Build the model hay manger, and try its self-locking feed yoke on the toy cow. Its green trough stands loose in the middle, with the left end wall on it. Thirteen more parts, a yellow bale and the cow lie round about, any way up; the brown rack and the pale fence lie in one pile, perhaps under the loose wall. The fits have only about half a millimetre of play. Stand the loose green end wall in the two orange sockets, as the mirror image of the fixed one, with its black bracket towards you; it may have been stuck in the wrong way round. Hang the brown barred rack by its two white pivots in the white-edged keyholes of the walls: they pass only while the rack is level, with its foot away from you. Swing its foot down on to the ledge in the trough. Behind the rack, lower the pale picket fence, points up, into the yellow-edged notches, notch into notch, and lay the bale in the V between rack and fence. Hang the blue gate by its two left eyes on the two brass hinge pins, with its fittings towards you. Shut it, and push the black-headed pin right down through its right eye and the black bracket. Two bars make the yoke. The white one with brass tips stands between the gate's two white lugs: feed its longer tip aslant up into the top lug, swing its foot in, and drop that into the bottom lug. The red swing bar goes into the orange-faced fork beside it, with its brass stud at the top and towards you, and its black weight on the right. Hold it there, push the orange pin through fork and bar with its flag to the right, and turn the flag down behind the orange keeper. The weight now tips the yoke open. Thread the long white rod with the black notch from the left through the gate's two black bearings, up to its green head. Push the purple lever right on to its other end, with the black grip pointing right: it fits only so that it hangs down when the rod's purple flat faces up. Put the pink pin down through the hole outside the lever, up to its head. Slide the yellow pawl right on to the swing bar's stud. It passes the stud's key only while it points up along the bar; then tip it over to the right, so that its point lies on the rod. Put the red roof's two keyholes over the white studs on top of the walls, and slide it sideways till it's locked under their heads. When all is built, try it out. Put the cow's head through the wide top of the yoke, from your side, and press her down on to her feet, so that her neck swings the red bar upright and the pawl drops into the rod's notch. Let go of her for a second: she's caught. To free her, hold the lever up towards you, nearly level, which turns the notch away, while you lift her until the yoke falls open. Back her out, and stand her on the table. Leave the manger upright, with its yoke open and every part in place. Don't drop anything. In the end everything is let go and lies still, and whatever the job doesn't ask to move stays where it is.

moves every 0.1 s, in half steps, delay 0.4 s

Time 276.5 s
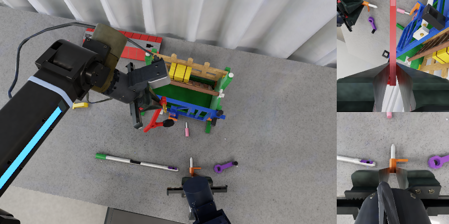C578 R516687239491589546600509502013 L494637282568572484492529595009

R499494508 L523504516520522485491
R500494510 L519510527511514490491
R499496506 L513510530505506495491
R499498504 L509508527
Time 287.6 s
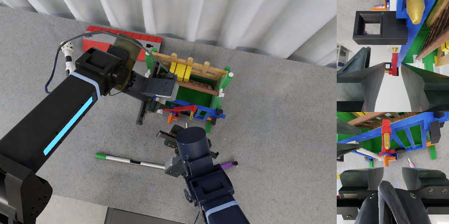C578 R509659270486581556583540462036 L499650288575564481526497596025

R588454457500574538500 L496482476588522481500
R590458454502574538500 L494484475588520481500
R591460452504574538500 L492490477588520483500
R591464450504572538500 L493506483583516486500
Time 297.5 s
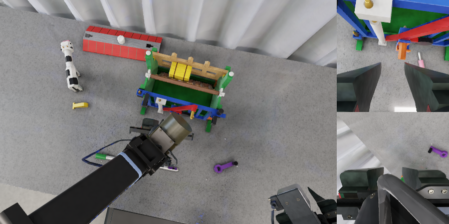C578 R570632234522575562426554461036 L492673277507590544600496493036

L410524471487424492500
L411522466488424492500
L410522462489422494500
L416520457489422496500
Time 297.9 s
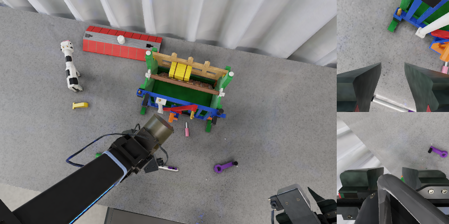C578 R570632234522575562426554461036 L475678272494594534593493537036

L419518455491422497500
L427514451491426497500
L433510452494432499500
L447506460496442501500
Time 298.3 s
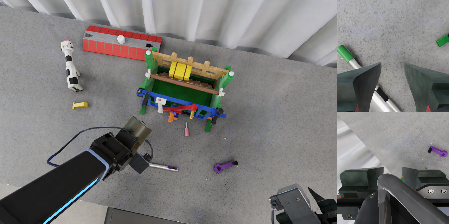C578 R570632234522575562426554461036 L457683265481596521565496576036

L456504465496450501500
L476500480498470500500
L492496491500486498500
L502496498
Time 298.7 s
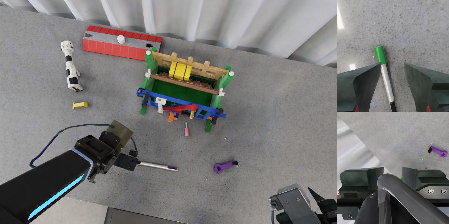C578 R570632234522575562426554461036 L442686255473596507525500597036

L504496499
L504496501
L504496501
hold
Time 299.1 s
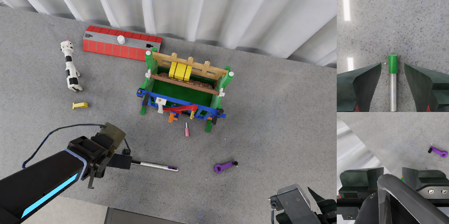C578 R570632234522575562426554461036 L440686253472596504517501599036

hold
hold
hold
L498510500
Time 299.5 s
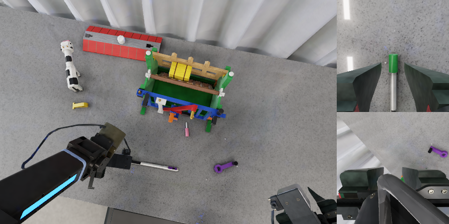C578 R570632234522575562426554461036 L441686253473596504516500599036

L496520501498500500500
L496526501
L496528501
L498528502
L496528503
L496522501
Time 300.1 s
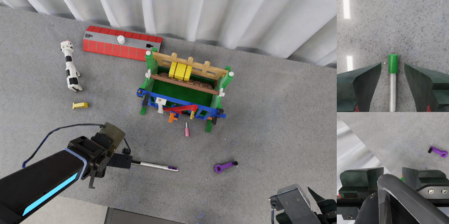C578 R570632234522575562426554461036 L440688253473596503515501599036

L496516499
L497510496
L497506496
L497504496
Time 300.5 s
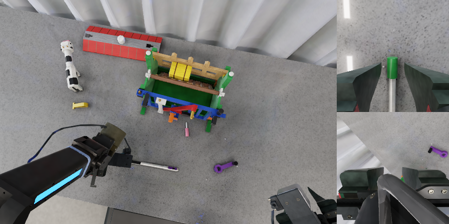C578 R570632234522575562426554461036 L440693254473596503515501599036

L497504496
L497504496
L498504498
hold
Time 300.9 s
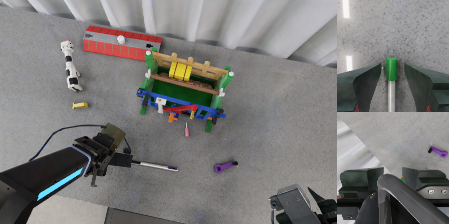C578 R570632234522575562426554461036 L440693254474596504515500599036

hold
hold
hold
L500500500500500502464
L500500500500500502464
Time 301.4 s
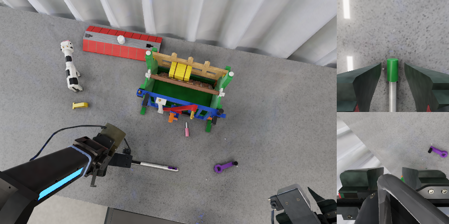C578 R570632234522575562426554461036 L440694254473596503516501599036

L500500500500500500478
L500500500500500500484
L500498500500500500484
L500498500500500500484
L500486500
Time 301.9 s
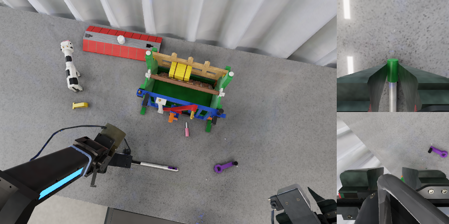C578 R570632234522575562426554461036 L439694253473596503516501599016

L500474502
L499458506
L498450511
L484442535502502498490
L471438556
L456438574502506498490
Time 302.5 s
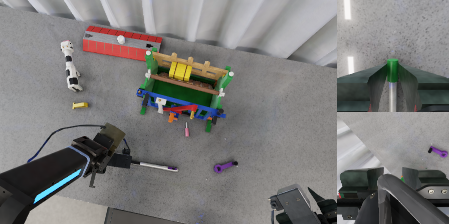C578 R570632234522575562426554461036 L439690254473596503516502599016

L446442576502508498490
L439444573502510498490
L435442574502510498490
L435442574502510500490
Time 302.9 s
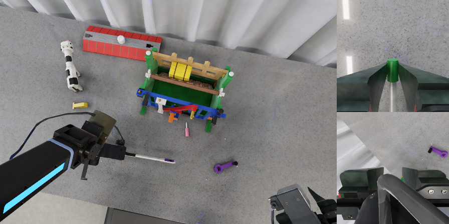C578 R570632234522575562426554461036 L433678265474597505516500599016

L437444573502508500490
L442450575500508500490
L444452578500508500490
L459460580500508500490
